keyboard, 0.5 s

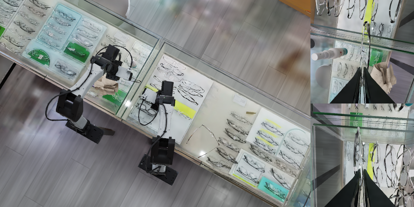R -2 1453 204, -31 94 16, 43 -1 90, 8. L -181 1421 349, 33 94 0, -29 10 -95, 8. Camera 1522, 0 99 13, 100 0 0

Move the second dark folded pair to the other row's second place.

R> d1 f13 s1 x5 L> a5 w2 x5
